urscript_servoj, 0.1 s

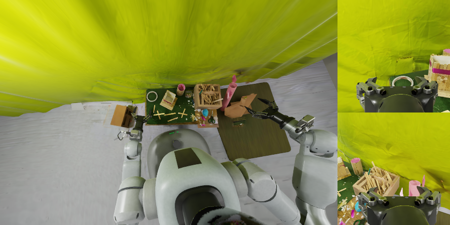R joints -131 52 112 122 51 -33 -52, 299 -466 276, 77 29 -57, 37 -93 2, 97. L joints 99 -71 -37 -132 -11 21 9, 413 205 134, 91 -24 -33, -28 -96 -8, 97. Camera 210 53 899, 17 -3 -98, -16 -99 0
servoj([-2.2901, 0.9046, 1.9472, 2.1229, 0.8869, -0.5830, -0.9054]) # right
rq_move(0) # right
servoj([1.7327, -1.2318, -0.6447, -2.2970, -0.1972, 0.3578, 0.1485]) # left
rq_move(0) # left

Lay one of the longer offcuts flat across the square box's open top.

servoj([1.6957, -1.0193, -0.7298, -2.3505, -0.2204, 0.4644, 0.2860]) # left
